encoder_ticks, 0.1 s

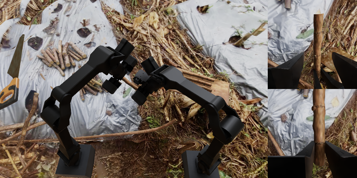R joints 43 101 88 -49 -8 -13, 303 -1 163, 26 42 -87, 85 -53 -1, 14. L joints -36 100 105 -72 -4 -88, 329 85 225, 35 -17 -92, 73 -57 38, 48. Camera -137 15 838, 55 3 -83, 5 -100 0
2533,3192,3052,1487,1961,1898,14,1639,3191,3245,1226,2002,1043,48

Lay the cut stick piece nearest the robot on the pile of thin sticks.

2528,3188,3048,1489,1959,1899,0,1640,3190,3242,1230,2004,1045,48
